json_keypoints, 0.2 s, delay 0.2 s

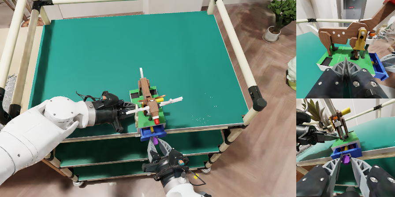R 445 -44 25, 91 26 -32, 16 -93 -32, 30. L 554 13 50, 27 -84 -46, -95 -31 0, 0. Camera 179 6 746, 51 -5 -86, -9 -100 1
{"right": {"points": [335.9, -75.2, 62.7, 441.4, -20.4, 32.9, 449.2, -67.0, 16.6]}, "left": {"points": [521.3, 114.4, 105.4, 544.6, 10.0, 50.1, 563.6, 16.2, 50.1]}}

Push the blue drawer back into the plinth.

{"right": {"points": [347.7, -74.6, 64.1, 453.6, -20.2, 34.9, 461.3, -66.7, 18.8]}, "left": {"points": [520.1, 114.4, 104.2, 542.6, 10.3, 48.0, 561.7, 16.4, 47.9]}}
